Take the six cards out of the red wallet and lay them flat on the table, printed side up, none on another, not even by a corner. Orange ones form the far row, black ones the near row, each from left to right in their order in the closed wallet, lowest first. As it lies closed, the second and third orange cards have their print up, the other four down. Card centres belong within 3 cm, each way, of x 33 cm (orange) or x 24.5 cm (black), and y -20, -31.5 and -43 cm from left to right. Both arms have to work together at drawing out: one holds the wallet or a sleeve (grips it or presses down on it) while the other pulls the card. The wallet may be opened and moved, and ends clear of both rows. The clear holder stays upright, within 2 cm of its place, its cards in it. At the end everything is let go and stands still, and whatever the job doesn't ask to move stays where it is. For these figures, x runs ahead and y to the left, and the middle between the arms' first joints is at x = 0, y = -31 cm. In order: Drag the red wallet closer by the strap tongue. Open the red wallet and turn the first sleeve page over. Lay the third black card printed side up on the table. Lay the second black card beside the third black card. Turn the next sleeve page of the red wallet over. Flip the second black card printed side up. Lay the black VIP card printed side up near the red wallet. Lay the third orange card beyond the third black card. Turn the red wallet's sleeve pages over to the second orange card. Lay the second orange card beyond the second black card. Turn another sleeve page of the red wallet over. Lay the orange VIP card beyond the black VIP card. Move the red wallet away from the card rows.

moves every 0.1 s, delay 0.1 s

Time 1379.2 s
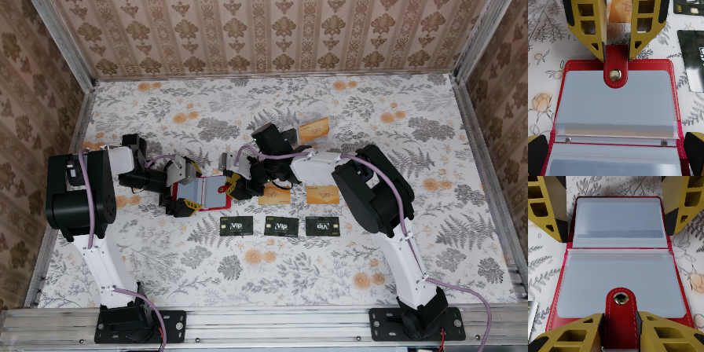C560 R470733376419559495498505600021 L453733375582557506508499400094

R491478502505496509490
R491478502505496509490
R491478502505496509490
R491478502505495509490
R490479502505495509490
R491480502505496509490
R491481502505496508490
R492482502505496508490
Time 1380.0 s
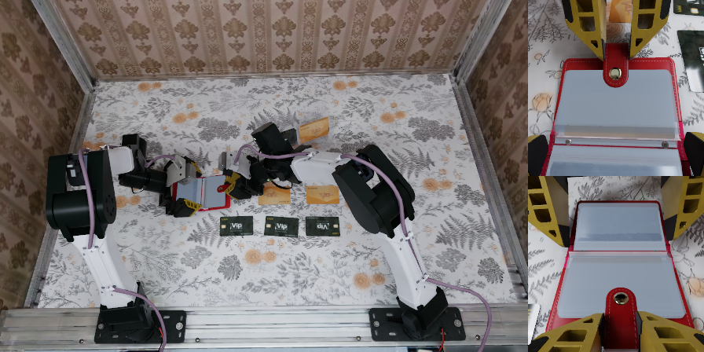C560 R469732376418558495497505600021 L453733375582557506508499400094

R492483501504496507490
R492483502504496507490
R492484502504496507490
R492483501504496507490
R492484501504496507490
R492484502504496507490
R493484502504496507490
R492484501504496507490
R492483501504496507490
R492484501504496507490
R492484502504496507490
R492484502504496507490
R492484502504496507490
R492483502504496507490
R492483502504496507490
R493485502504497506490
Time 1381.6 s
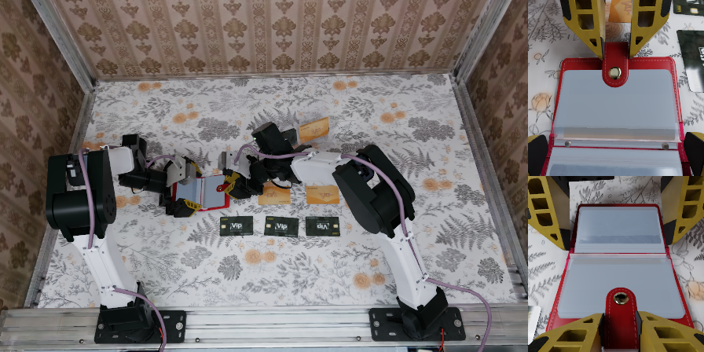C560 R469731375418557495497504600021 L453733375582557506508499400094

R493485502504497506490
R494486502504497506490
R494486502504497506490
R494487502504497505490
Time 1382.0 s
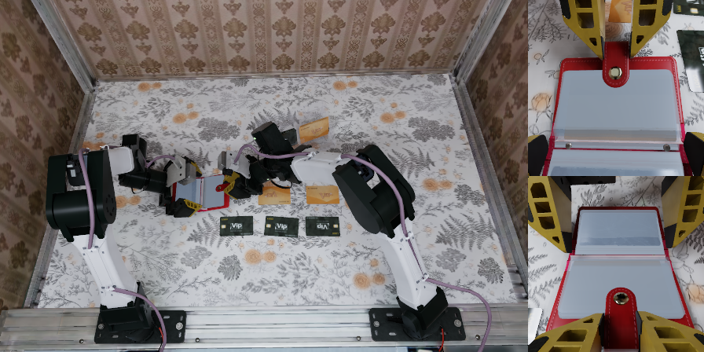C560 R468731375417556495496504600021 L453733375582557506508499400094

R495487502504498505490
R495488502504498505490
R495488502504498505490
R495488502503498504490
R495489502503498504490
